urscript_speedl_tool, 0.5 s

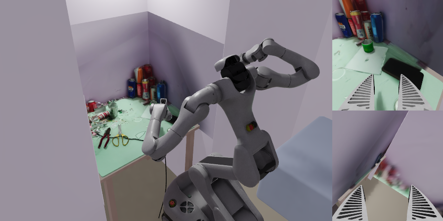R 357 875 1759, -51 62 60, 43 -42 80, 119. L -9 1163 1626, 7 66 75, 100 0 -9, 68. Camera 1244, 0 56 83, 100 0 0

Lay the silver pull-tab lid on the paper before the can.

speedl(in_tool([0.000, 0.000, 0.000, 0.00, 0.00, 0.00]), a=5) # right
rq_move(2) # right
speedl(in_tool([-0.067, 0.051, -0.050, -0.05, 0.00, 0.04]), a=5) # left
rq_move(110) # left
